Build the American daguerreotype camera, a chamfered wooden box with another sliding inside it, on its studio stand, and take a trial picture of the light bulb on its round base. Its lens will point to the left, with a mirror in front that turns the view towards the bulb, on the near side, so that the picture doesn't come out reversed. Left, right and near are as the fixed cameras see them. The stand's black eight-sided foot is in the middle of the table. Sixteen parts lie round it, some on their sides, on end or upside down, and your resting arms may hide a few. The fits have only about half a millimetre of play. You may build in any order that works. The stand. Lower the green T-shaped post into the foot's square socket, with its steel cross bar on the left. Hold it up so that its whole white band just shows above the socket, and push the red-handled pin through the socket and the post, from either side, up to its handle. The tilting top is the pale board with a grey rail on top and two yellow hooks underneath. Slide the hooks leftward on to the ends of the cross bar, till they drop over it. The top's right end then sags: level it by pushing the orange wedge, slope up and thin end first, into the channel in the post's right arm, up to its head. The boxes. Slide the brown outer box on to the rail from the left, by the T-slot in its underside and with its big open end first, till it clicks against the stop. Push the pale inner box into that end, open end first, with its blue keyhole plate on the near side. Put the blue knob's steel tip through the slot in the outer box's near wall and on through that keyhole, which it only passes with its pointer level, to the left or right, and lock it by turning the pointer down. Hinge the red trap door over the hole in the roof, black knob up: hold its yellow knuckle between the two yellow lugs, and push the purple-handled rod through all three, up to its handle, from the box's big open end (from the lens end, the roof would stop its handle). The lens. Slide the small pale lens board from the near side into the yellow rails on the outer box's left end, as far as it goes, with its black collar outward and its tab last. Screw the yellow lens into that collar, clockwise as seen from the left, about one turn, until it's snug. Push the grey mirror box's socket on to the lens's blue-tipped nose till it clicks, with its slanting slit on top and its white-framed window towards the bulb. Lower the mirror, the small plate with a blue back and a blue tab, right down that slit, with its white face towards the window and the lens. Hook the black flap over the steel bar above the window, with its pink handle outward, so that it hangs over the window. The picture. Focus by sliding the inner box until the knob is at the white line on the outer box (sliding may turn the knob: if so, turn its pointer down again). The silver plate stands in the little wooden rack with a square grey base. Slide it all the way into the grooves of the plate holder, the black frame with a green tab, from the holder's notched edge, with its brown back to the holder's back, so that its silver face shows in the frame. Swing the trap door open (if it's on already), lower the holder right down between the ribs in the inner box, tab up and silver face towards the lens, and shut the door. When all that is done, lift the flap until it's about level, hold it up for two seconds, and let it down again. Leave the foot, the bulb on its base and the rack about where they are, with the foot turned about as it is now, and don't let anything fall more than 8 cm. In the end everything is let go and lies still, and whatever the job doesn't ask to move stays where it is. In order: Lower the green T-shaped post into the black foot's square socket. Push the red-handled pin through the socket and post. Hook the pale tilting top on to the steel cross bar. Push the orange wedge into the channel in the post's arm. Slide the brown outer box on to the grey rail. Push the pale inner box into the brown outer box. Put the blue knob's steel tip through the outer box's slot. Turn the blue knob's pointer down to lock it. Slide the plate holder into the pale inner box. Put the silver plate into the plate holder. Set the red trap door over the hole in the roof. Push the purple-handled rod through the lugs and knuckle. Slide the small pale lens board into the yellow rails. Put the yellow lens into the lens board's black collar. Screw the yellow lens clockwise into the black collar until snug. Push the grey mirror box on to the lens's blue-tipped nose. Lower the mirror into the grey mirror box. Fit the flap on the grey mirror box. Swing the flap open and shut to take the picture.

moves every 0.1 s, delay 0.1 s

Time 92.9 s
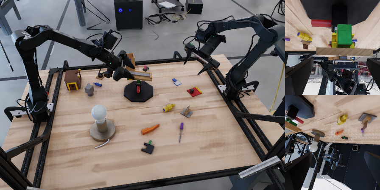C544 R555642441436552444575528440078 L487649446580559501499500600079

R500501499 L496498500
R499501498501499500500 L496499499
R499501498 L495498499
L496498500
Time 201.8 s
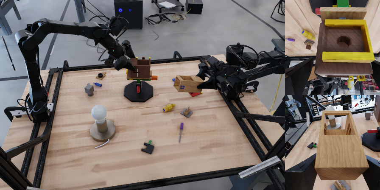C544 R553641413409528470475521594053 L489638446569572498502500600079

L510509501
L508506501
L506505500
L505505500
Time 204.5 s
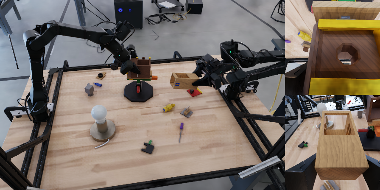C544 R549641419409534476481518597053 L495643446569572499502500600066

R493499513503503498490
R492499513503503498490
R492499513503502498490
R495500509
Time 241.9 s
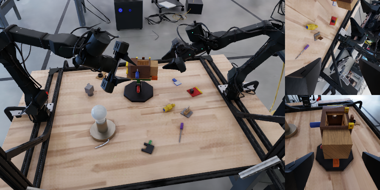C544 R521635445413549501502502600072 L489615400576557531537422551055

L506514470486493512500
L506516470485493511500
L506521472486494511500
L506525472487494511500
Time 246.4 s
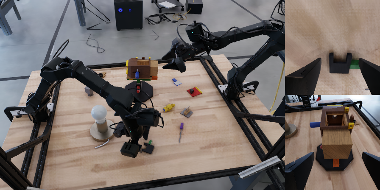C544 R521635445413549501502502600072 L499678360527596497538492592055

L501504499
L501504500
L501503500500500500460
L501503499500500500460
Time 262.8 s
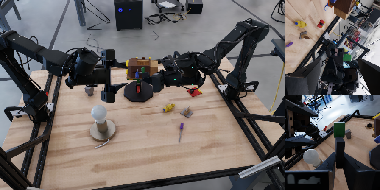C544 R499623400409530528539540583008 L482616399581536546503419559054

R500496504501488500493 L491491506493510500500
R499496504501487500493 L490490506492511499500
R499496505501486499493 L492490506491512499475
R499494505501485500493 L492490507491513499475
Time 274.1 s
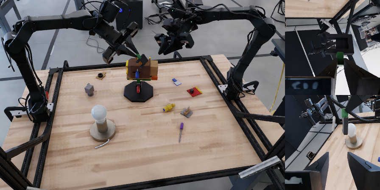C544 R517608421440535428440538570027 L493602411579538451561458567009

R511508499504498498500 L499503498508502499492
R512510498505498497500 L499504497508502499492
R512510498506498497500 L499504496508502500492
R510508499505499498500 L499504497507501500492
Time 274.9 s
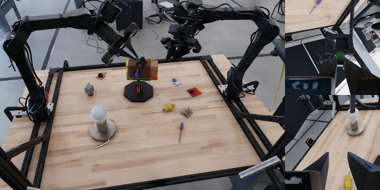C544 R525615420446549431439533572027 L492605408577547456564445553009

R505511497506498497500 L499502497507502500492
R506511497506498496500 L499504497507502500492
R506513497507498496500 L499503497508502500492
R506513497508497496500 L499503497508503500492
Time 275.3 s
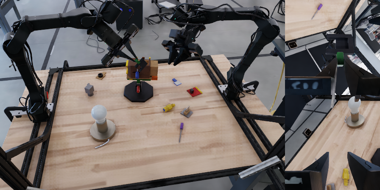C544 R528621418452559435438529573027 L492606407575552459566439543009

R506513497507498496500 L499503497508503500492
R506511497506498497500 L499503497507503500492
R506512497506498497500 L500503498507503500492
R506513497507498496500 L499503497508503500492
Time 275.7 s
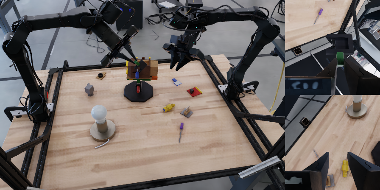C544 R530625417456566439437526573027 L491607406573555461568435535009

R507514496508498496500 L499504498509503500492
R507514497508498496500 L499504496508504500492
R506511497506498496500 L499502497506503500492
R505511498506498496500 L499503497507503500492
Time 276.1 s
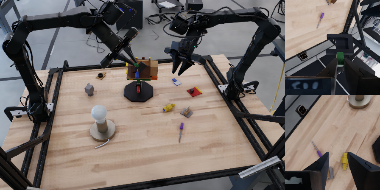C544 R533630416463575446436521574027 L491608405571560463569431523009

R506512497507498496500 L499504497508503501492
R507514496507498496500 L499503496508504501492
R507514497507498496500 L499503498508504501492
R506512497506498497500 L499503498507503500492
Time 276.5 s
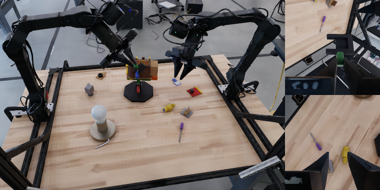C544 R536635414468582452434518573027 L490609403569564466571430512009

R505511497507498497500 L500504497507503500492
R506512497507498496500 L500504497507504501492
R507513497507497496500 L499503497508505501492
R507514497507497495500 L498503497508504500492
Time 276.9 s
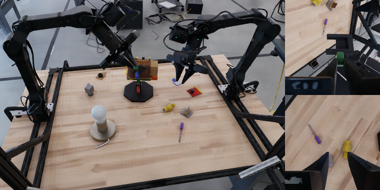C544 R538640413474587459432514572027 L490610402567568469571430501009

R506512497506498496500 L499503498506503500492
R506511497506499497500 L499503497507504501492
R507513497507498496500 L499503498508504501492
R507513497508498496500 L499504497508505501492
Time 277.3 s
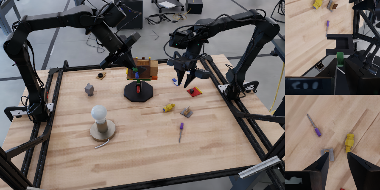C544 R541644412479591465431511571027 L489611401565570472571430492009

R506513497508498496500 L499503497507505501492
R506512498506498496500 L499503497506504501492
R506512497506498496500 L500503498507503501492
R506512496507498496500 L500503498507504501492
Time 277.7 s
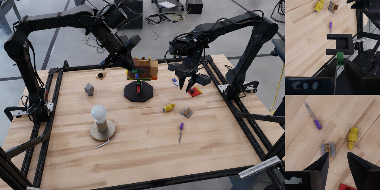C544 R544649411486596475429508570027 L489612400563574475571433480009

R507513496507498496500 L499504498507505501492
R507514497507498496500 L499504497507505501492
R506511497506498497500 L499503498507504500492
R506512497506498496500 L499503498507504501492
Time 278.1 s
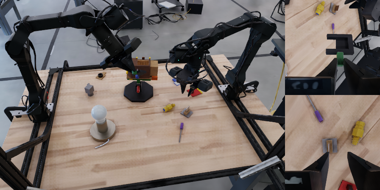C544 R546654410491598484427504568027 L489614399560577478570436468009

R506513497507498496500 L499503497507505501492
R507513497508498496500 L499503498508505501492
R507513497508498496500 L498504497508505501492
R505510498505498497500 L499503498506504501492
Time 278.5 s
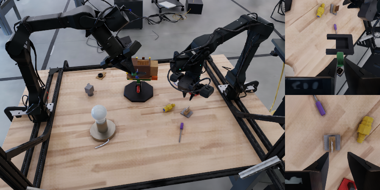C544 R549659408496600494425501566027 L488615398558579482568440457009

R506509498505498497500 L499504496509507502492
R505509498505498497500 L498505495514510502492
R503507498504499498500 L498507494517512503492
R501503500 L498506495517512503492
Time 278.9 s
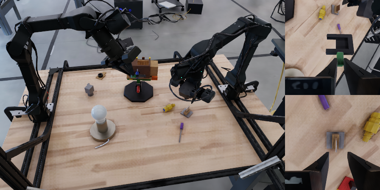C544 R551662408500600500423500564027 L488616397555583487564449442009

L498506495516512503492
L497507495516512504492
L498507494516513504492
L498506494516513504492
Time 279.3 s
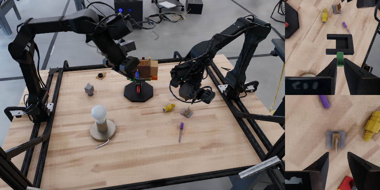C544 R551662408500600500424500564027 L487618395550587497553466422009

L498506494515513504492
L498506495515513504492
L498506495515513504492
L498506494515513504492
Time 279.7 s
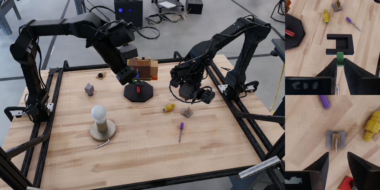C544 R551662408500600501424500564027 L486620392545589506538487409009

L498506494516514505492
L498505495515514505492
L498506495515513505492
L498506494515513505492
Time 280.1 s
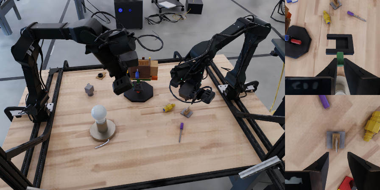C544 R551662408500600501424500564027 L485622390542589516520508402009

L498505495515513505492
L498505496515514505492
L498505495515514506492
L498506494515513506492
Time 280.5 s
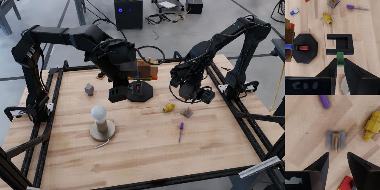C544 R551662408500600501424500564027 L485624388540587528497531405009

L498506495514513506492
L498506495514513506492
L498506495515514507492
L498506495515514507492
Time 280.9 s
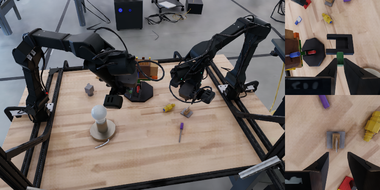C544 R551662408500600501424500564027 L484626386539584537477548415009

L498506495514513507492
L498507495515513507492
L498505495515513506492
L498505495514513507492
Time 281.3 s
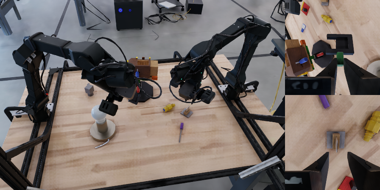C544 R551662408500600501424500564027 L483628384539579546457560433009

L499503497509508505492
L499504498509507504492
L499504497510508504492
L499503497509507504492
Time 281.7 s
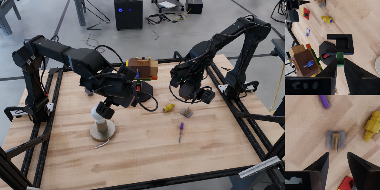C544 R551662408500600501424500564027 L483629382541575552446566447009

L499504497509507505492
L499503497509507505492
L498504497510508505492
L499502498506505503492
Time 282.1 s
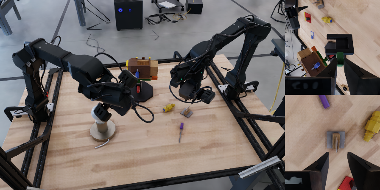C544 R551662408500600501424500564027 L482630381541571556437567462009

L499503498506505503492
L499502497508507504492
L499504496510508505492
L499503498507505503492
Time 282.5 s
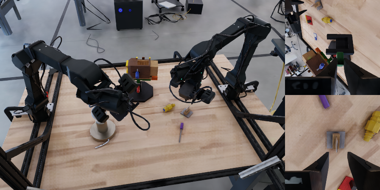C544 R551662408500600501424500564027 L482631380543568560430567474009

L499502498506505503492
L499503498508506504492
L499503497510507505492
L499503498507505503492
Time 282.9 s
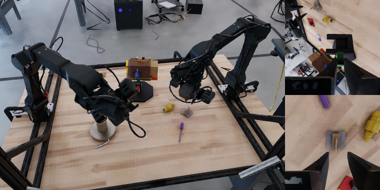C544 R551662408500600501424500564027 L482632379545564562426566485009

L500502499505504502492
L500503499505504503492
L500501499504503502492
hold
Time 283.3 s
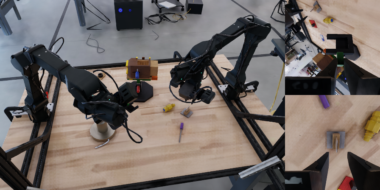C544 R551662408500600501424500564027 L482632378547561564423564495009

hold
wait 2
R500505500
R500509500
R500507501
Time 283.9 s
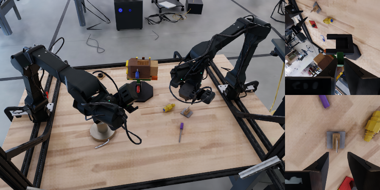C544 R551664408500600501424500564027 L482632378547561564423564496009

R499506500
R500507500
R500508501
R500507500
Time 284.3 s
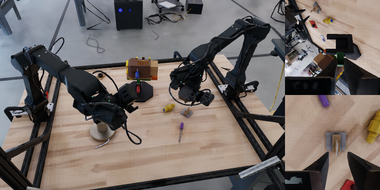C544 R551667408500600501424500565027 L482633378547561564423564496009

R500506500
R500506500
R499506499
R500505500
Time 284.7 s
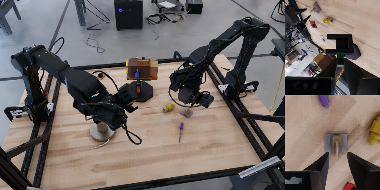C544 R551669408500600501424500565027 L482633378547561564423564496009

R500505500
R500504500
R500505500
R499505500
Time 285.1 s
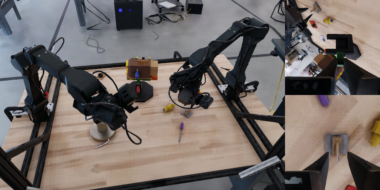C544 R551671408500600501424500565027 L482633378547561564423564496009

R500505500
R500505500
R500504500
R500503500500500500473
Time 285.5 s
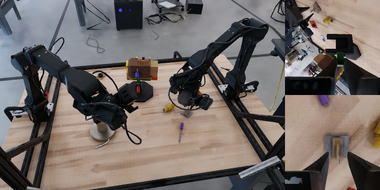C544 R551673408500600501424500565027 L482633378547561564423564496009

R500503501500500500473
R500502500500500500485
hold
hold
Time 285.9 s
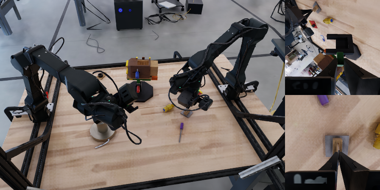C544 R551673408500600501424500564002 L482632378547561564423564496009

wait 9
R500498500
R500494500
R500489500
R500485500
R500485500
R500488500
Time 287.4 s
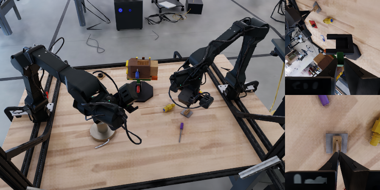C544 R551669408501600501424500564002 L482632378547561564423564496009

R499491499
R499495500
R499498500
hold
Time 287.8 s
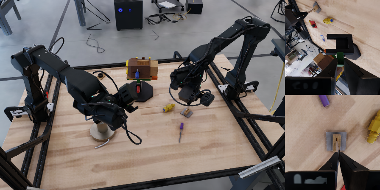C544 R551666408501600501424500564002 L482633378547561564423564496009

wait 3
R497498498500501501499
R488495495500504505499
R477492492500508510499
R466487488499513514499
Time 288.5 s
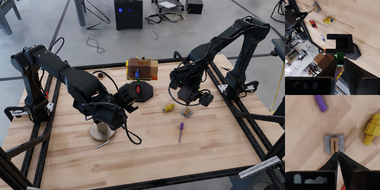C544 R548665407496600501426497567002 L482633378547561564423564496009

R458482483497516517499
R453476479494519520499
R450470476492522522499
R451465472489522523499
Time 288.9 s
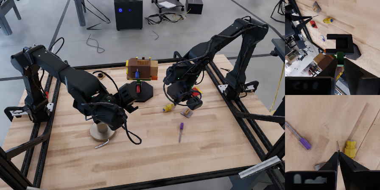C544 R531658399472596500446484583002 L482633378547561564423564496009

R453461471486522523499
R458460471484521522499
R463460473483520520499
R469462476483517518499
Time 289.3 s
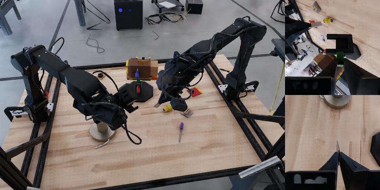C544 R513643388443582496478489597002 L482632378547561564423564496009

R476467481484514515499
R483475485487510510499
R490485491492506506499
R496494496497502502499
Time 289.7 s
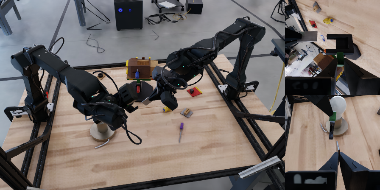C544 R503631380427568493497507600002 L482632378547561564423564496009

R500500499
hold
hold
hold
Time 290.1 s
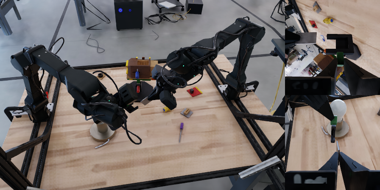C544 R503631380427568493497507600002 L482632378547561564423564496009

R498499499500501501499
R496497499499502502499
R496498498499503502499
R496498498
R496498498
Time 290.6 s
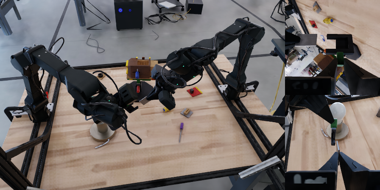C544 R502630379425566495499508600002 L482632378547561564423564496009

R495499499499501501499
R495500498
R495501498499501501499
R495500498
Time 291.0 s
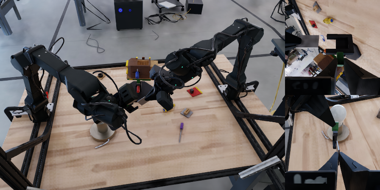C544 R500630378425565495501509600002 L482632378547561564423564496009

R495501499500502501499
R497500500
R497500499
R496502500
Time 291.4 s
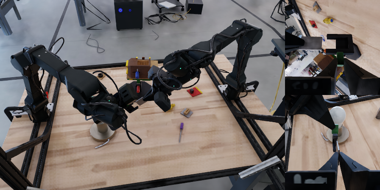C544 R498630378424565496503509600002 L482632378547561564423564496009

R497502500
hold
hold
hold
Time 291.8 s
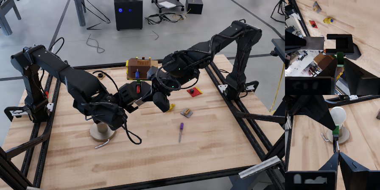C544 R497630378424565496503509600002 L482633378547561564423564496009

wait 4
R500500499
R500499499499500500499
R500499498
R500498499499500500499
R500498499
R499499500
R498501500
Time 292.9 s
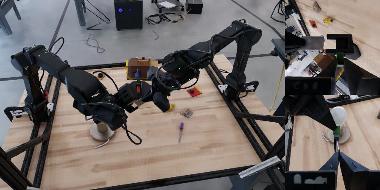C544 R497630377424565495503510599002 L482633378547561564423564496009

R497503499
R496503499
R496502500
R497500500
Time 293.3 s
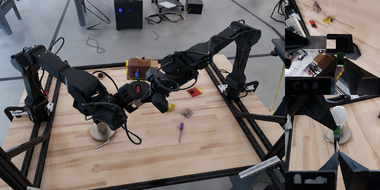C544 R496631377424565495503510599002 L482633378547561564423564496009

R498501500
R498501500
hold
hold
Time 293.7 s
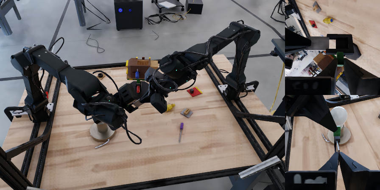C544 R495632377424565495503511599002 L482633378547561564423564496009

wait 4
R499501499499500500508
R498502500
R496504500
R495504500
R495504500
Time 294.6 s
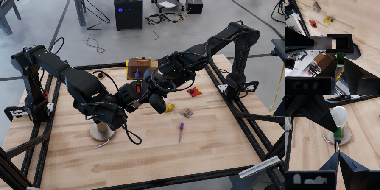C544 R494633377424565495503511599002 L482633378547561564423564496009

R496503500
R496503500
R496503500
R496502500
